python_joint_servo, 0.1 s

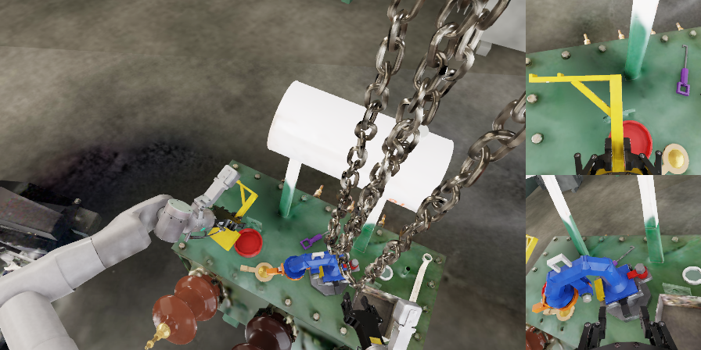R joints 5 52 -30 -129 81 24 -32, 428 -115 183, 75 46 -48, 31 -88 -35, 41. L joints -58 66 68 -100 -100 43 20, 517 261 135, 56 -27 -78, -28 -95 13, 14. Camera 149 0 1107, 47 22 -86, 43 -90 0
right.servo_j([0.080, 0.913, -0.521, -2.255, 1.420, 0.411, -0.558])
right.gripper.move(0.041)
left.servo_j([-1.015, 1.161, 1.181, -1.753, -1.748, 0.755, 0.358])
left.gripper.move(0.014)

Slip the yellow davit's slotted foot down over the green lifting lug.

right.servo_j([0.080, 0.877, -0.541, -2.253, 1.419, 0.393, -0.519])
right.gripper.move(0.040)
left.servo_j([-0.994, 1.215, 1.162, -1.832, -1.773, 0.683, 0.367])
left.gripper.move(0.000)
